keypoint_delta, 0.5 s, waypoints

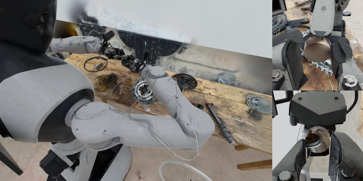R -78 437 590, -72 0 69, 0 100 0, 24. L -91 437 604, 84 0 -55, -55 0 -84, 25. Camera 658, -1 79 61, 100 1 0

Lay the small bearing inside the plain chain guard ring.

R502499499500479500501522500 L498499500514502522486502480
